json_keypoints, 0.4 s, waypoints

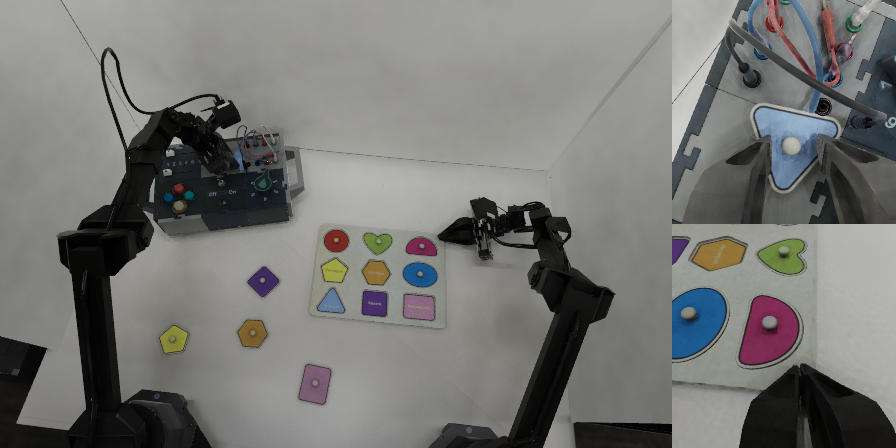R 500 -272 16, -7 85 -52, 100 8 -1, 0. L 617 267 108, 25 -37 -89, -82 -57 1, 31. Camera 61 -32 934, 44 3 -90, 9 -100 1
{"right": {"points": [509.3, -374.5, 78.3, 490.5, -272.9, 16.5, 510.4, -271.3, 16.3]}, "left": {"points": [586.8, 311.7, 215.2, 595.9, 252.9, 108.0, 637.5, 281.7, 107.7]}}

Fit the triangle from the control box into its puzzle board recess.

{"right": {"points": [509.4, -373.9, 79.1, 490.5, -272.9, 16.4, 510.4, -271.3, 16.2]}, "left": {"points": [588.4, 313.1, 212.8, 597.8, 252.8, 106.2, 641.0, 282.5, 106.1]}}
